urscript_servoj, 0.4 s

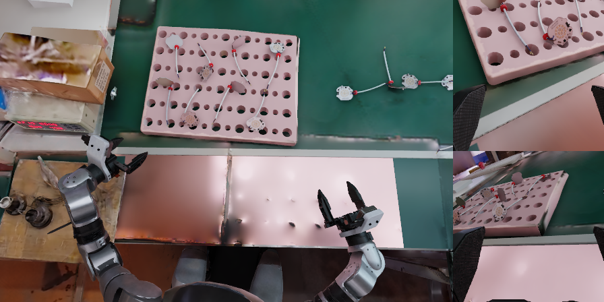R joints -9 -12 -39 -9 19 34 60, 305 -218 119, 87 48 -6, 44 -83 -33, 82. L joints -19 45 35 1 -6 57 -66, 318 301 120, 77 -37 -52, -32 -93 18, 82. Camera 162 -4 861, 25 8 -97, 19 -98 -3
servoj([-0.1556, -0.2070, -0.6889, -0.1493, 0.3280, 0.5937, 1.0435]) # right
rq_move(0) # right
servoj([-0.3318, 0.7815, 0.6060, 0.0116, -0.1019, 0.9883, -1.1514]) # left
rq_move(0) # left

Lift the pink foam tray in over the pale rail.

servoj([-0.3380, -0.1556, -0.5863, 0.0406, 0.2491, 0.5318, 0.9509]) # right
servoj([-0.4605, 0.7389, 0.5712, 0.2407, -0.0792, 0.8550, -1.0811]) # left
